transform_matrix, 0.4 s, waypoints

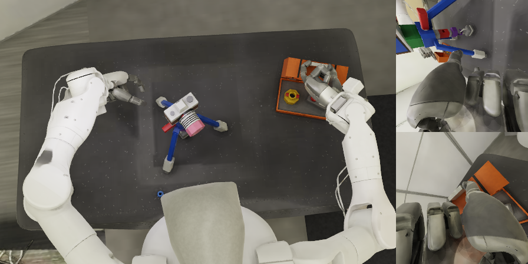R 596 -408 168, 93 -30 -22, -31 -95 -1, 49, tips -52 -69 198, -50 -126 197, -23 -77 97, -4 -81 91, 15 -88 82. L 549 160 146, -41 -58 -70, 81 11 -57, 59, tips -50 65 200, -50 135 199, -21 75 100, -1 76 94, 18 83 84. Camera 75 26 1538, 24 -2 -97, -10 -100 0
right matrix: 0.207 -0.309 0.928 0.596 -0.082 -0.951 -0.298 -0.408 0.975 -0.015 -0.222 0.168; gripper: 0.049; thumb: -0.052 -0.069 0.198; index: -0.050 -0.126 0.197; middle: -0.023 -0.077 0.097; ring: -0.004 -0.081 0.091; little: 0.015 -0.088 0.082
left matrix: -0.407 0.814 -0.414 0.549 0.808 0.110 -0.578 0.160 -0.425 -0.570 -0.703 0.146; gripper: 0.059; thumb: -0.050 0.065 0.200; index: -0.050 0.135 0.199; middle: -0.021 0.075 0.100; ring: -0.001 0.076 0.094; little: 0.018 0.083 0.084

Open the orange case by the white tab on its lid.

right matrix: 0.228 -0.310 0.923 0.608 -0.086 -0.951 -0.298 -0.412 0.970 -0.012 -0.243 0.166; gripper: 0.043; thumb: -0.052 -0.068 0.198; index: -0.050 -0.127 0.197
left matrix: -0.407 0.814 -0.414 0.549 0.809 0.110 -0.578 0.160 -0.425 -0.570 -0.703 0.146; gripper: 0.058; index: -0.050 0.136 0.199
